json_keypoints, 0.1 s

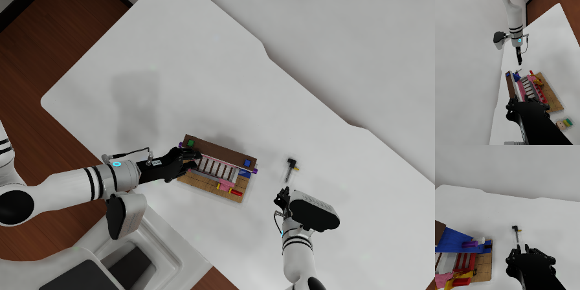R 430 -176 76, 47 22 -85, 33 -94 -6, 18. L 318 56 213, 69 -39 -62, -70 -13 -70, 27. Camera 319 -14 843, 9 9 -99, 68 -73 0
{"right": {"points": [373.8, -201.9, 178.5, 424.0, -157.6, 77.1, 436.8, -193.7, 74.9]}, "left": {"points": [235.3, 102.1, 287.4, 301.1, 52.7, 196.9, 334.2, 59.1, 229.7]}}

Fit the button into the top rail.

{"right": {"points": [384.2, -187.8, 161.7, 435.9, -145.2, 60.1, 450.2, -182.5, 59.6]}, "left": {"points": [250.5, 94.9, 305.7, 305.1, 47.3, 207.1, 342.6, 56.0, 235.2]}}
